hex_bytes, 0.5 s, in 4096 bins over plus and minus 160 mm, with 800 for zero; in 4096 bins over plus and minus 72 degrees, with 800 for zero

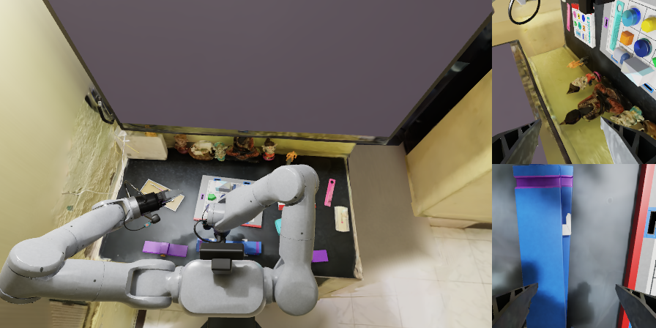R -70 1203 319, -4 100 1, 5 -1 100, 63. L -228 1010 424, 82 32 48, -41 91 10, 49. Camera 1285, 2 88 48, 100 -2 0

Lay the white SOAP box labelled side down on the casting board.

7EF6DE82F8087D77EE3A68008008007FD7FE802663
